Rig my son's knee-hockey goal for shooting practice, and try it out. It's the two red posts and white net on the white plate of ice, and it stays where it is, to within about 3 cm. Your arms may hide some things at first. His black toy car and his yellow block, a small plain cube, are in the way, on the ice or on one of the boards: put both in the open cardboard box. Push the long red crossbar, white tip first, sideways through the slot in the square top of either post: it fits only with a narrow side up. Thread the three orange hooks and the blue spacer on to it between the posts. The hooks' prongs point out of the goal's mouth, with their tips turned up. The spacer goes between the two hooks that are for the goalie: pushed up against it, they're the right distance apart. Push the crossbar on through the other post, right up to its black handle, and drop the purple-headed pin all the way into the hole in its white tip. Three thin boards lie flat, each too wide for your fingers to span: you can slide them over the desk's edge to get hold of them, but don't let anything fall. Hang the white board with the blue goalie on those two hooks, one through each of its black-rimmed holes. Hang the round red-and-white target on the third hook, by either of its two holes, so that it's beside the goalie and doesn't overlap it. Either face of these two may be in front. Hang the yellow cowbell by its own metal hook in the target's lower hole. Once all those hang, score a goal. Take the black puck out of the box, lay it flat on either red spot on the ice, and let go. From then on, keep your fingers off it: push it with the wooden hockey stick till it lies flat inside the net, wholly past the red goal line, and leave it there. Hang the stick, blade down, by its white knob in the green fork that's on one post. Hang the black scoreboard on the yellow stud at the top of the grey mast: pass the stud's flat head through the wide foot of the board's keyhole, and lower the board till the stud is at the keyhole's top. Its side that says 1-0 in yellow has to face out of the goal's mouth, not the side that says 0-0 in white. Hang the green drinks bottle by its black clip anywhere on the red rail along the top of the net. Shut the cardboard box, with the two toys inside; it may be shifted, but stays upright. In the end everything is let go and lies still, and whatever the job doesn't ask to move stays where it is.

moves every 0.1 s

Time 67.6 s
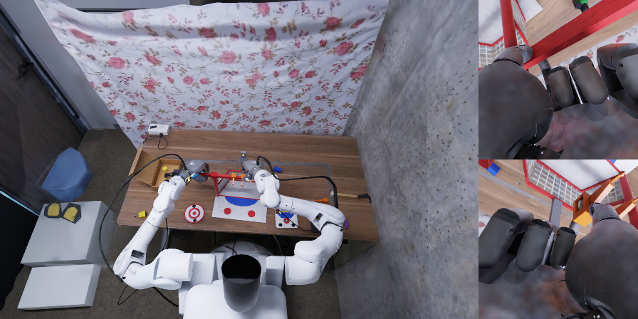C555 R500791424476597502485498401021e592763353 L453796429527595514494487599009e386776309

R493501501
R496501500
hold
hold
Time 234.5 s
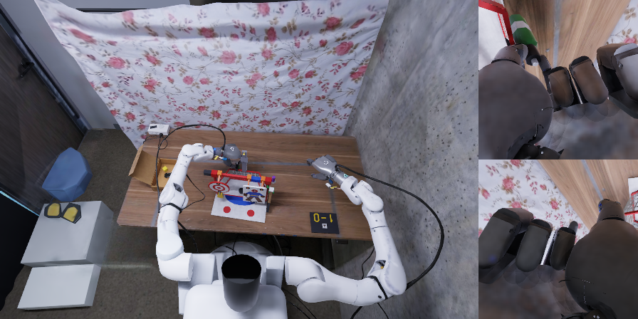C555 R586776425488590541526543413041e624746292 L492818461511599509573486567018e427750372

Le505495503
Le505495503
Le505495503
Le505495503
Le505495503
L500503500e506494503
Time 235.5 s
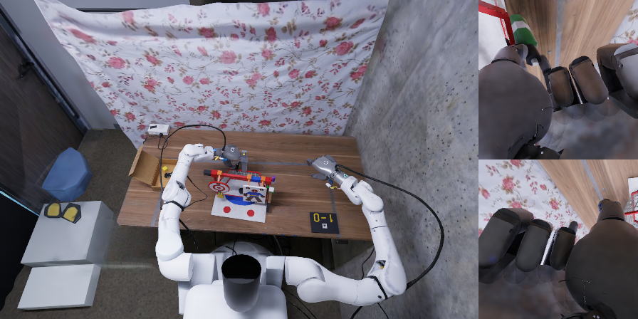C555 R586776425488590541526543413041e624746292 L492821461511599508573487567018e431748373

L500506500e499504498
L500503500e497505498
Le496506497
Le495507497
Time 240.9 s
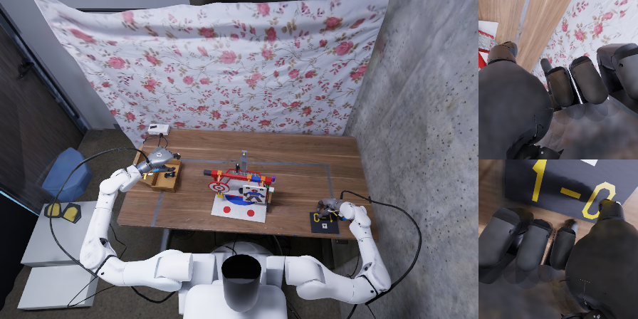C555 R608851398469592474471465411041e619762294 L414776434517590539536457583040e371743309

R497502484
R497503481
R496503478
R496505475
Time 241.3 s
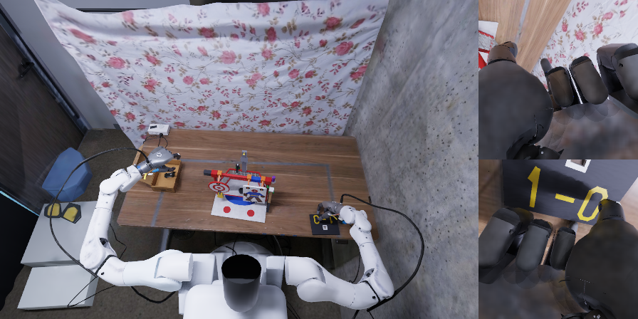C555 R607849392469592475471466410041e619760287 L414776434517590539536457583040e371743309

R496506473
R496506472
R496507473
R496507475
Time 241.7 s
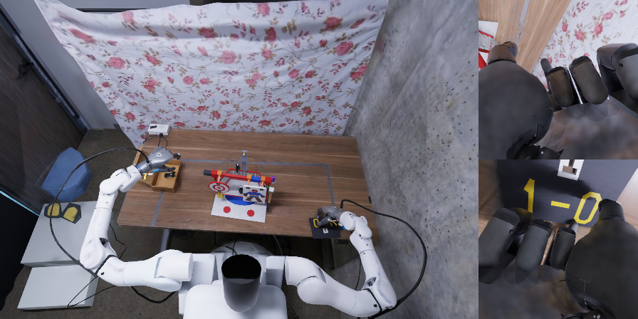C555 R605849386469592476471467410041e618760281 L414776434517590539536457583040e371743309

R498507482
R499507489
R500507492
R500506492
R500506492
R500507492
R500506493
R500506493
R500506493
R500506493
R500506493
R500506493
R500506493
R500506493
R500506493
R500506493
R500505494
R500504496
R500503497
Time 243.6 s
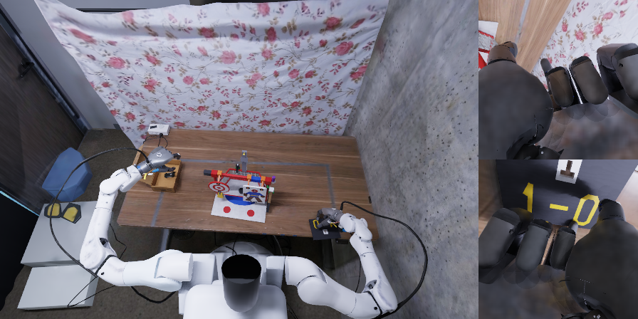C555 R605849383469592476471466410041e618759278 L414776434517590539536457583040e371743309

R500502498499500500500
R500502499
R500501500500500500500
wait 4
R500492499
R500484499
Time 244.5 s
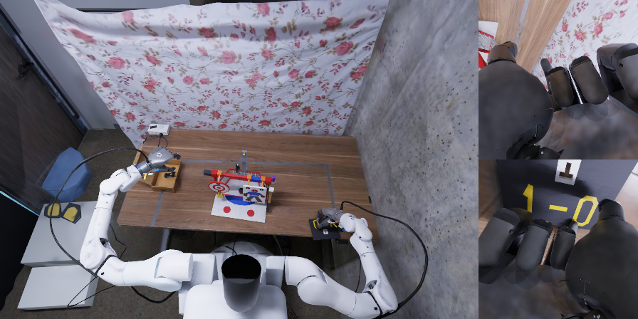C555 R605848382469592475471466411041e618759278 L414776434517590539536457583040e371743309

R498485510
R495491520
R496500518
R498506513
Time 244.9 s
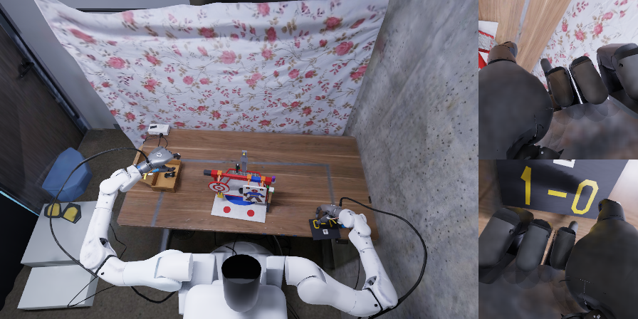C555 R603847387469592475471465411041e619759281 L414776434517590539536457583040e371743309

R500505506
R500500504
R501497505
R501497504
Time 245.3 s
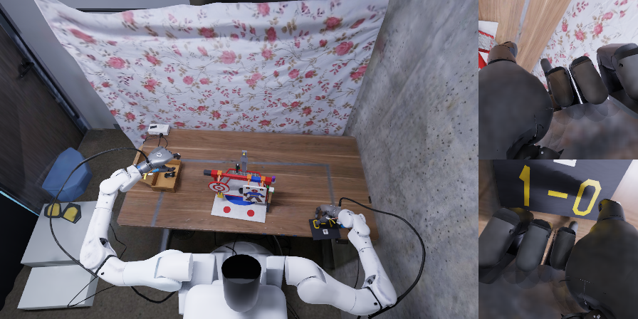C555 R603848387469592474471465411041e619759282 L414776434517590539536457583040e371743309

R500497504
R500497503
R500498503
R500499502
hold
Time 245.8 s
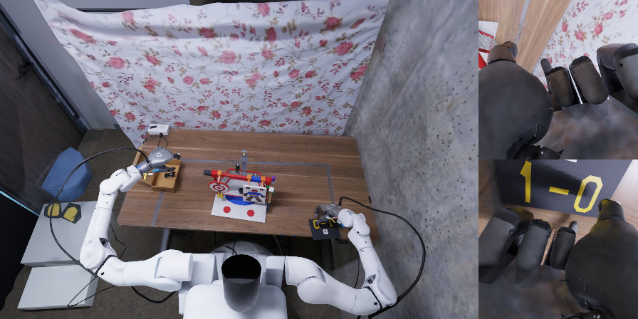C555 R603847388469592475471466411041e619759282 L414776434517590539536457583040e371743309

hold
hold
R500504500
R500508500
R500510500
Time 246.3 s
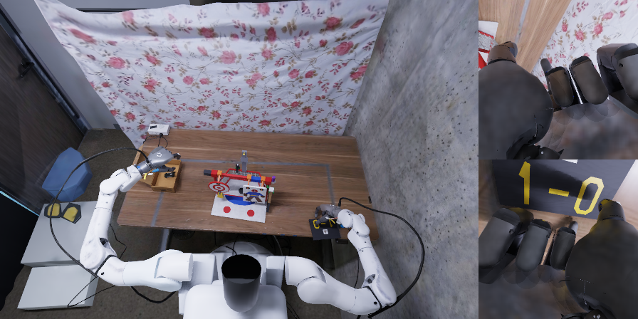C555 R603849388469592475471466411041e619760283 L414776434517590539536457583040e371743309

R501510500
R501506500
hold
R500501496
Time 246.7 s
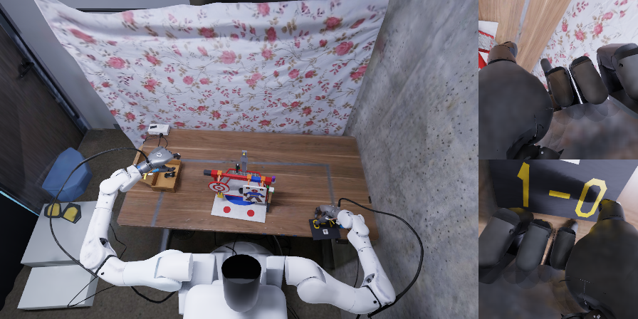C555 R603851388469592475471466411041e619760283 L414776434517590539536457583040e371743309

R500501493
R500502490
R500502489
R499502489
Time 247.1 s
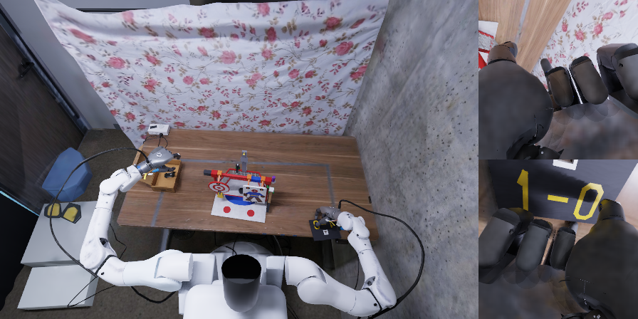C555 R603851386469592476471467410041e618760281 L414776434517590539536457583040e371743309

R499502489
R499502492
R499502492
R499502491
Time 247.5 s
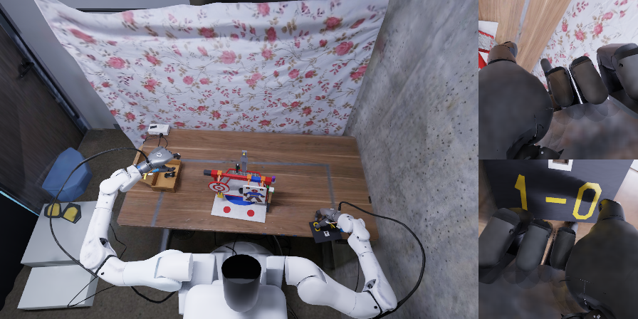C555 R603851383469592476471466410041e618760278 L414776434517590539536457583040e371743309

R500502492
R500502495
R500502497
R500502497
R500501497
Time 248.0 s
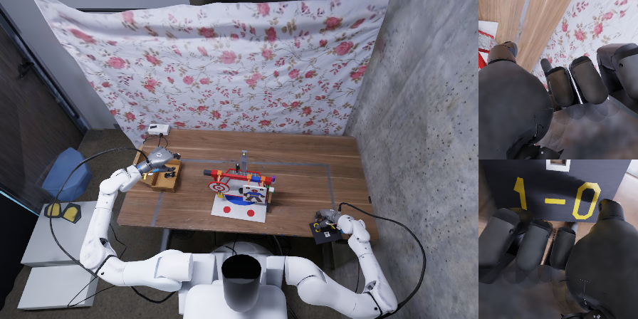C555 R603851382469592476471467410041e618759277 L414776434517590539536457583040e371743309

R500501498
R500502498
R500501498
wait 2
R500492502
R500484506
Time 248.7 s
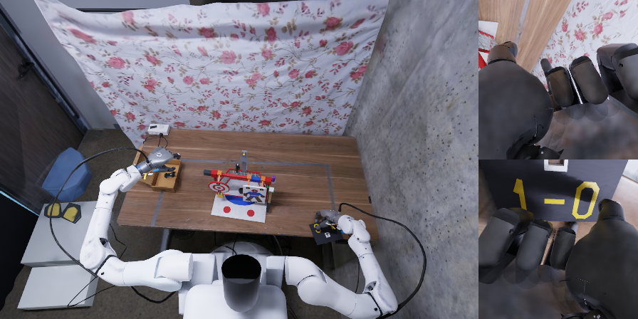C555 R603850381469592474471465411041e618759276 L414776434517590539536457583040e371743309

R500471495503500505500
R500463480504500509500
R503476461506503518500
R502489451508504526500
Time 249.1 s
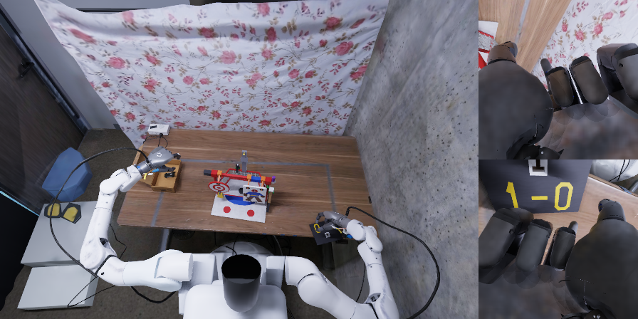C555 R600838372452585481478467408041e615760267 L414776434517590539536457583040e371743309

R507500455507508529500
R508501465507510530500
R506502474508512530500
R505504479507514529500
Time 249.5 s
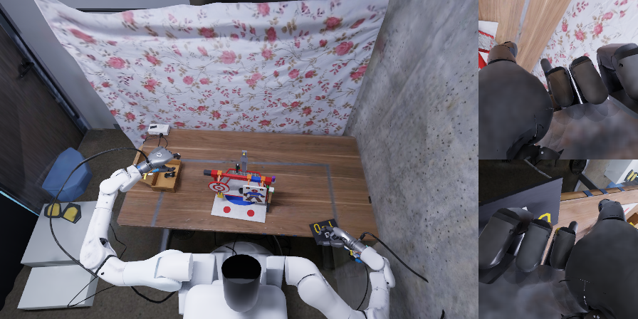C555 R601837357418558498480468407041e607768262 L414776434517590539536457583040e371743309

R503506482506515528496
R502506485506516528500
R501507488505518527500
R500509490503519527500
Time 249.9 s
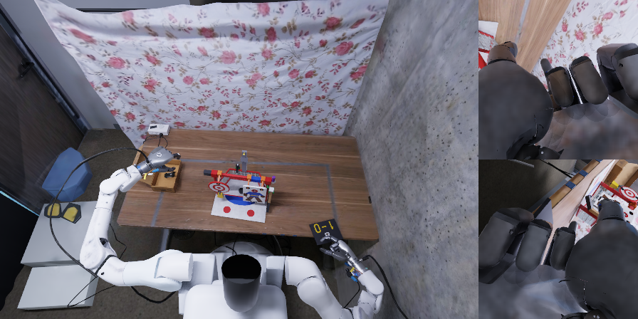C555 R602839350405526518473466410040e599780265 L414776434517590539536457583040e371743309

R499508491502520527500
R499509492501521526500
R500509492499522525500e474509484
R500510491498522525500e475503478
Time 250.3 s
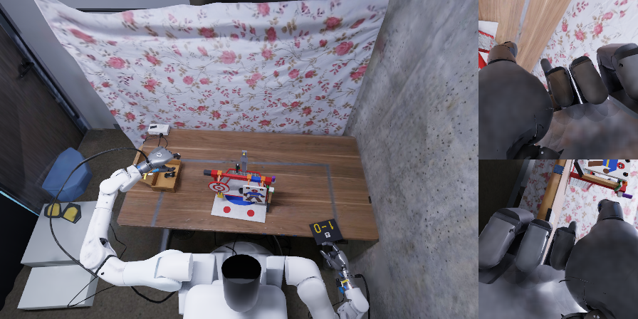C555 R603842346414487550461454420040e585787260 L414776434517590539536457583041e371743309

R497512489496520524500
R497512490495521524500
R499509493493522523496
R499509493492522523500
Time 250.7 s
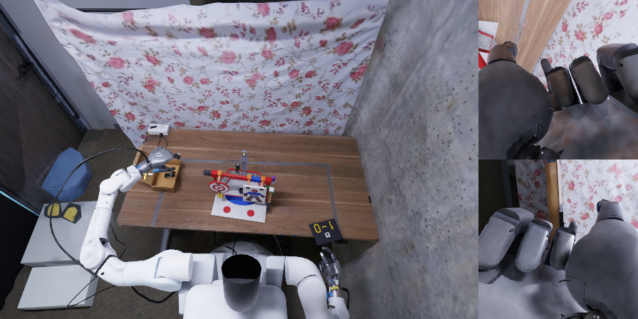C555 R603847344442467574457435438037e575784248 L414776434517590539536457583041e371743309

R499507494491522523500
R499507496490522522500
R498505498489521521500
R499505500488521521500
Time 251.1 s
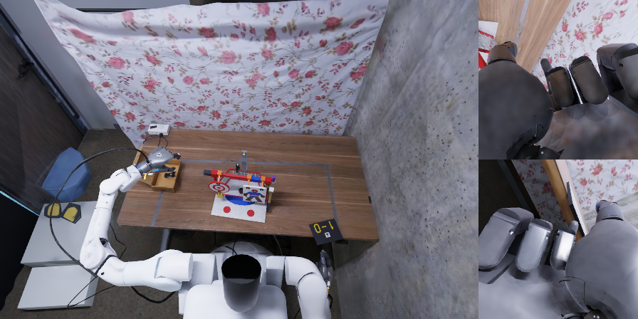C555 R604851344480467592465414462036e565776236 L414776434517590539536457583041e371743309

R500504503487520521500
R501502506486520521500
R502500509486518520500
R501499512487517519500
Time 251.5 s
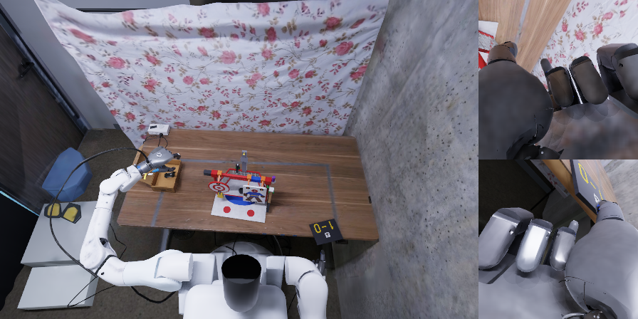C555 R605855346515487598486402489036e561769229 L414776434517590539536457583041e371743309

R502497514489514515500
R502496516491511512500
R504496515495507507500
R504495515499504504500
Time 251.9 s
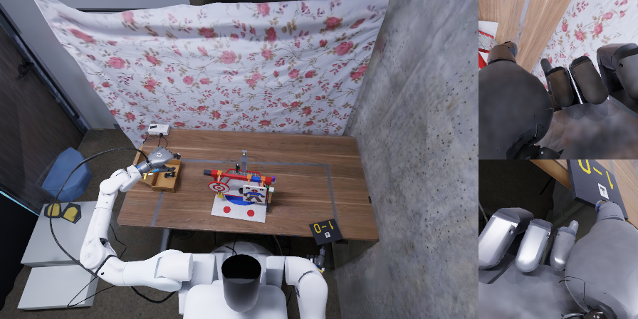C555 R605855350529502596501400502036e560770230 L414776434517590539536457583041e371743309

R503497509
R502497505
R501499502
R501500502
R501499502
hold
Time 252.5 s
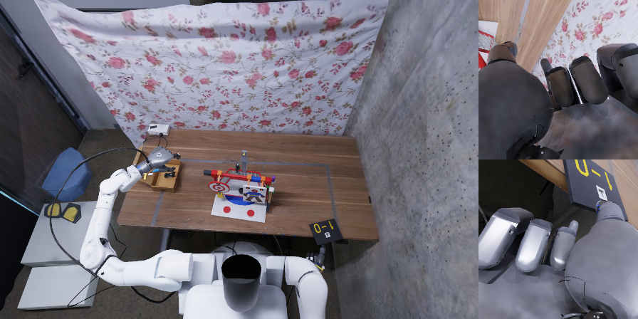C555 R606854351530502595502400502036e560771231 L414776434517590539536457583041e371743309

hold
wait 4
R504501506500499500495
R507501512500498500495
R509500518500498500494
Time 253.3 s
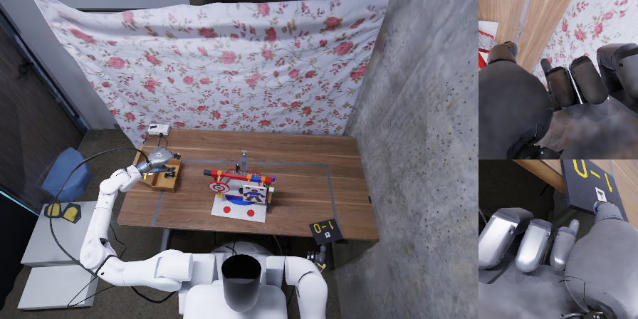C555 R608855354529503596503400502030e562773233 L414776434517590539536457583041e371743309

R508500520
R506499519500499499494
R505499516500499499495
R503499509500499500478
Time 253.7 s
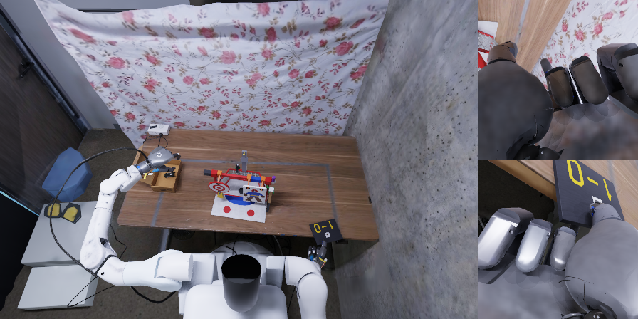C555 R610855360528503596502400503013e565777236 L414776434517590539536457583041e371743309

R501500503501500500480
hold
hold
hold
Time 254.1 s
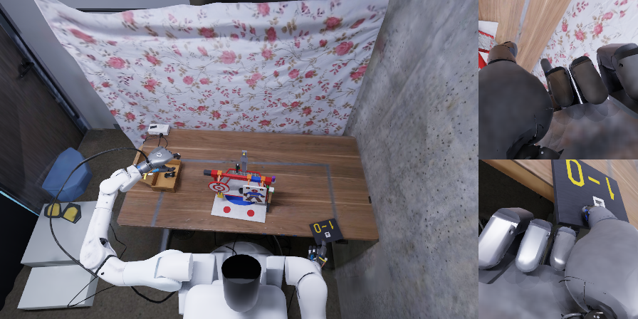C555 R610854361528502596502400502005e565777236 L414776434517590539536457583041e371743309

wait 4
R500492500
R500483500
R500468500
R501458500
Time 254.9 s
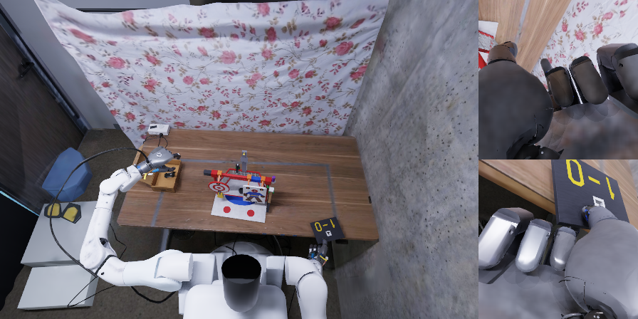C555 R610849361529503596503400502005e565775235 L414776434517590539536457583041e371743309

R495447510505493497498
R490441520509488495498
R487440524511485494498
R486440525513484494498
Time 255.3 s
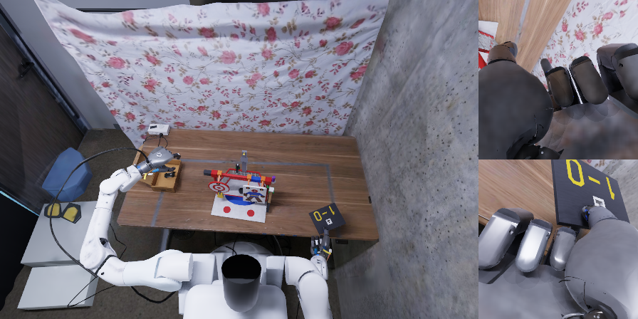C555 R606824369513488598497401488005e572767230 L414776434517590539536457583041e371743309

R484442525513483493498
R482443525514482492498
R480443527515480491498
R479444527515480490498
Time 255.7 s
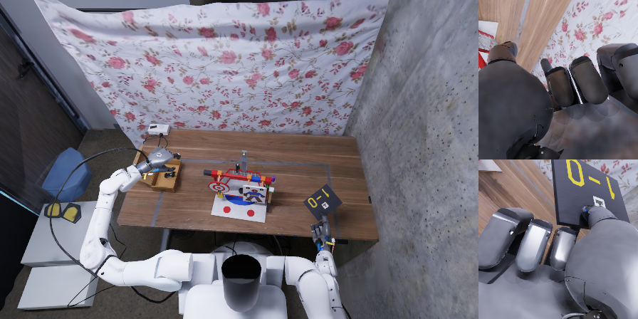C555 R598800380485468594492406467005e582762231 L414776434517590539536457583041e371743309

R477445528515480489498e525499513
R475447529515480489498e526503519
R475446531516479488498
R473445532517478487498
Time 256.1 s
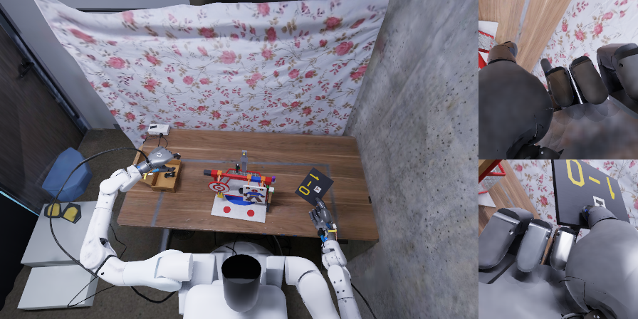C555 R588780391454454576492417445005e593762239 L414776434517590539536457583041e371743309

R470446533517478485498
R468447533518478484498
R466450533518477482498
R465452534517478481498
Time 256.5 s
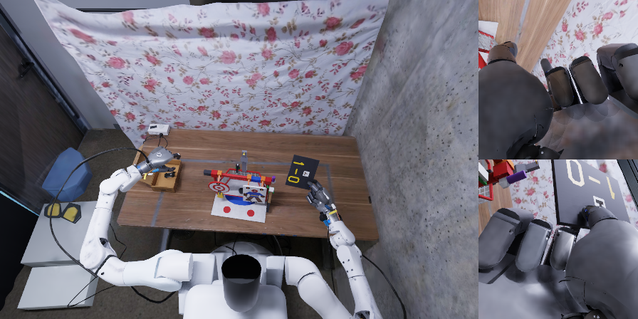C555 R575761403423455546495433426005e608763257 L414776434517590539536457583041e371743309

R464455534516479480498
R461458533517479479498
R460464532516480477498
R460467531515481476498
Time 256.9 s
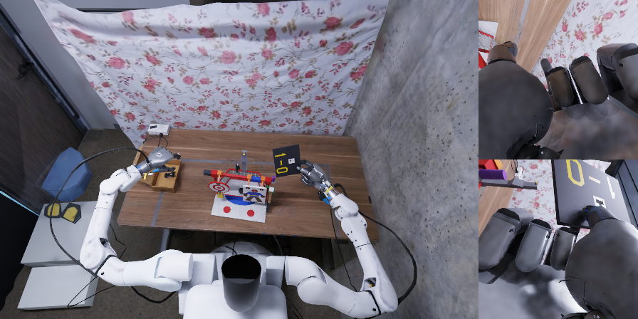C555 R560749416404475513501451413005e619757283 L414776434517590539536457583041e371743309

R459472529514482475498
R459478527513484474498e509462565
R463485524511488476498e504466554
R468483522511491479498
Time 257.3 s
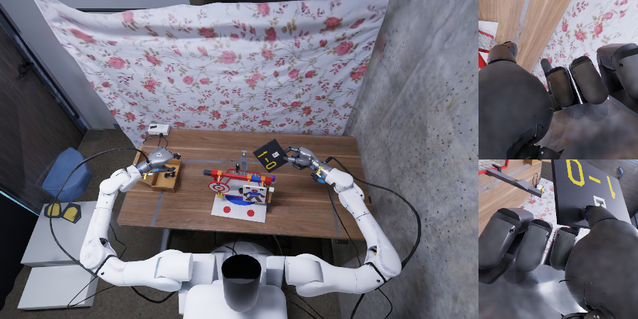C555 R545745425401508492505462408004e623745306 L414776434517590539536457583041e371743309

R469485519511492479498
R470488519511493478498e492506543
R461492522512494474498e486517550
R452489523513495473498
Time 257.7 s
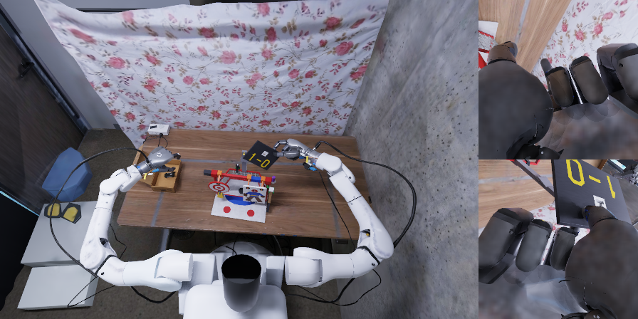C555 R534750434411544487499471404004e621744323 L414776434517590539536457583041e371743309

R449497520512497472498
R450508518511499472498
R451523514510503473498
R452533511510506474498
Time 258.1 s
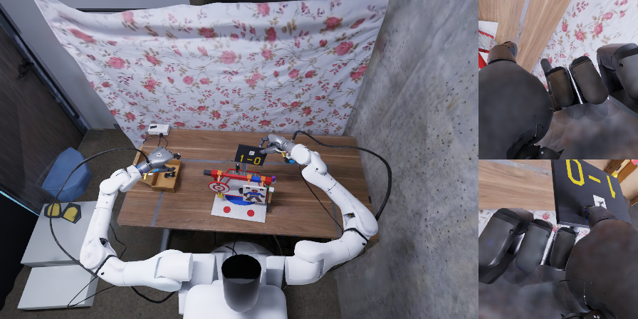C555 R519761443437578499484486402004e612744342 L414776434517590539536457583041e371743309

R460535504508506480498
R467534498505504487498
R482521502503502493498
R491509506
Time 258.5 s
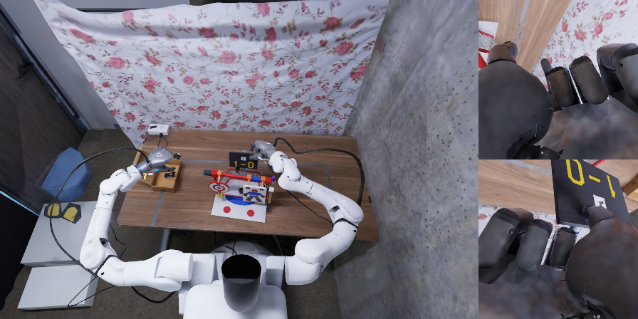C555 R509773445451587507477495403004e604746352 L414776434517590539536457583041e371743309

R499499508
R500498504
R499498501
R499498501
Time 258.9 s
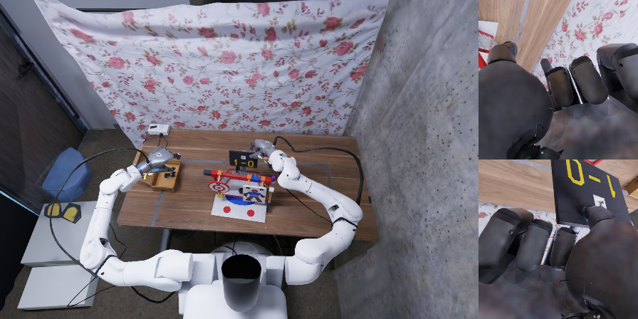C555 R509772446451587507477495403004e603746353 L414776434517590539536457583041e371743309

R500498500
R500498500
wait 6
R500498502500502500498
R500497505500504500498
R499497505501504500498
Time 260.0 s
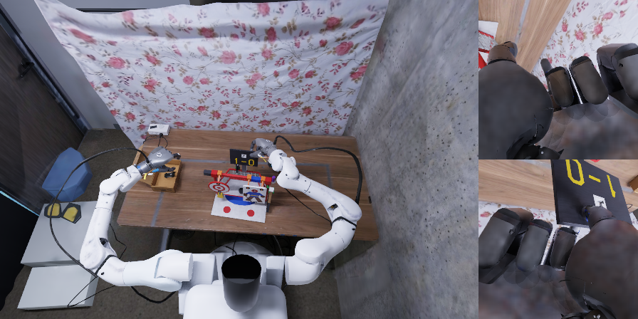C555 R510771448452587510473496404004e602746354 L414776434517590539536457583041e371743309

R498499502
hold
R498501499
hold
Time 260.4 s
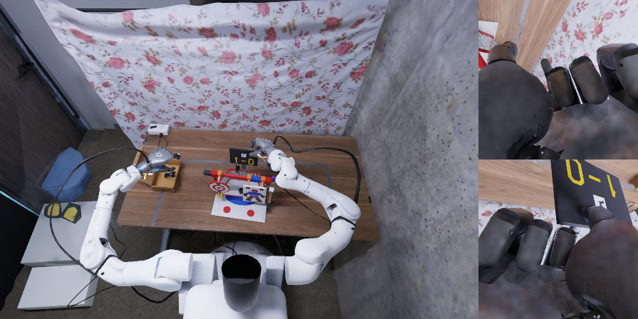C555 R509771448452587511473496404004e602746354 L414776434517590539536457583041e371743309

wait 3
R500500502
R501500504
R501500505
R501500505
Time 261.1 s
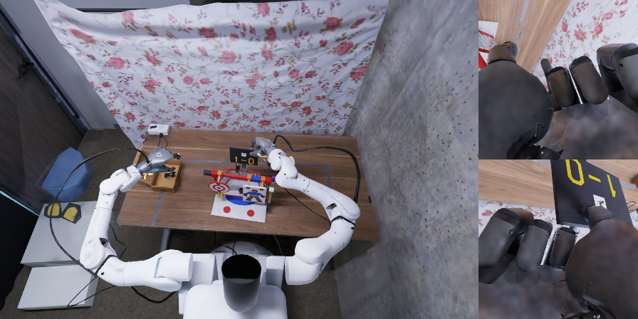C555 R509771449452587511472497404004e601746355 L414776434517590539536457583041e371743309

R500500503
hold
hold
hold
R500500502
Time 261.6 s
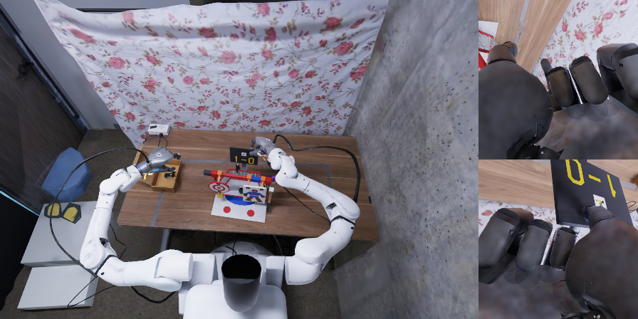C555 R510771450452587511472496404004e601746355 L414776434517590539536457583041e371743309

R500500503
R501500504500500501498
R501500504
R501500503
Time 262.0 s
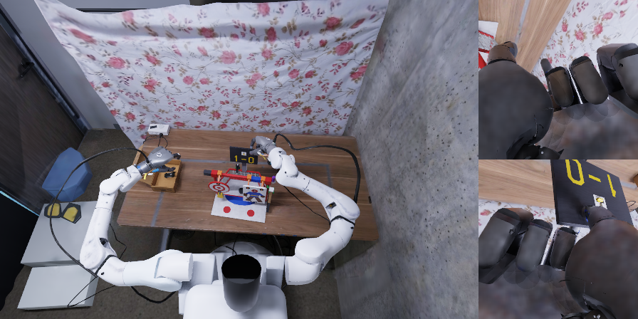C555 R510771451451587510473496404004e601746355 L414776434517590539536457583041e371743309

R501500502
R500502501
R500505500
R500507500
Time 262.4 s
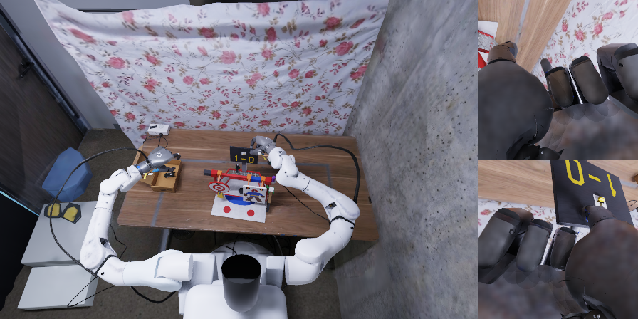C555 R510772452451587511473497404004e601746355 L414776434517590539536457583041e371743309

R500509499
R500506499
R500504499
R501502499
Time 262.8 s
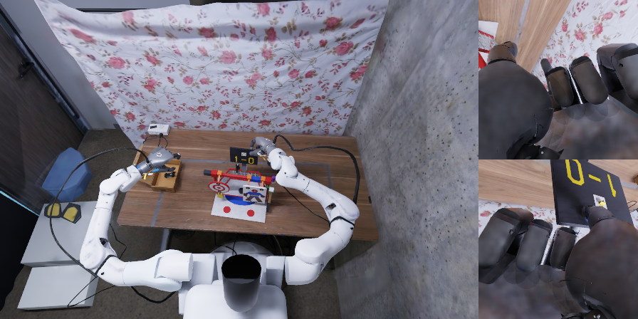C555 R510773451451587511473496404004e601747354 L414776434517590539536457583041e371743309

R501502500
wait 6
R500500500500500500522
R500500500500500500522
R500500500500500500511
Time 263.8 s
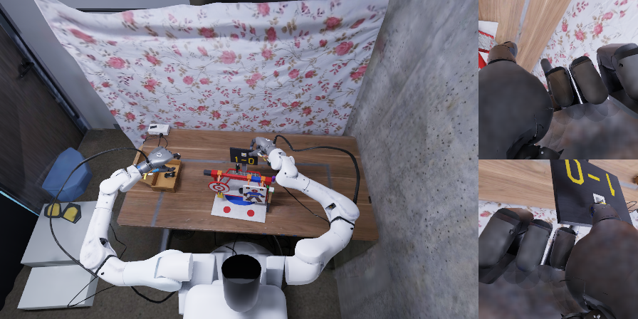C555 R510774451451587511473496404019e601747354 L414776434517590539536457583041e371743309

hold
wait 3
R504493499 L494502494499498497500
R509485498 L488504487498495495500
R514475498 L473512474496490489500e507539468
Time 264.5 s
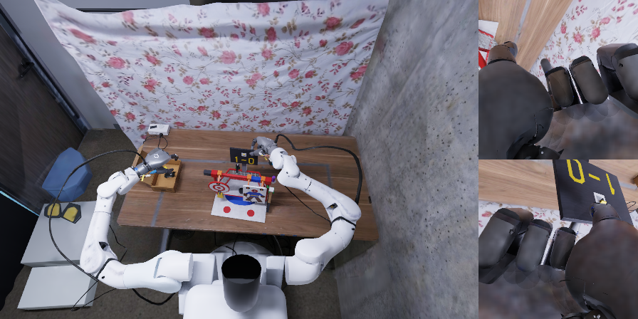C555 R512771450451587510473495404020e603745353 L410776431519590538530457585041e371747304

R516469498 L463518463494486483500e512545456
R533471493505497496500 L451521462494482480500
R549475488508493492500 L445523463493482480500
R563488484510493489508 L441525468493482480505
